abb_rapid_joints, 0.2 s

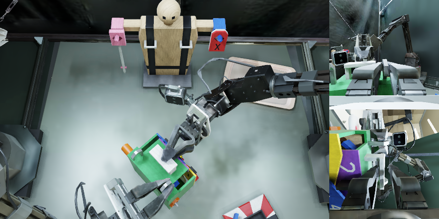R joints -22 17 26 106 70 -44, -29 24 210, -70 71 -4, 1 7 100, 16. L joints -36 27 32 114 95 -150, -81 20 206, 54 -78 31, -82 -57 1, 8. Camera -176 27 808, 40 0 -92, 2 -100 0
T_ROB_R: MoveAbsJ [-21.7,17.3,26.4,106.2,70.2,-43.5], vmax, fine, tool0;
T_ROB_R: g_MoveTo 16.2;
T_ROB_L: MoveAbsJ [-36.2,27.0,31.5,114.4,95.4,-150.5], vmax, fine, tool0;
T_ROB_L: g_MoveTo 7.9;

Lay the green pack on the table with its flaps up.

T_ROB_R: MoveAbsJ [-22.1,17.0,27.2,106.4,70.5,-44.1], vmax, fine, tool0;
T_ROB_R: g_MoveTo 15.3;
T_ROB_L: MoveAbsJ [-36.1,27.0,31.6,114.3,95.6,-150.8], vmax, fine, tool0;
T_ROB_L: g_MoveTo 0.0;
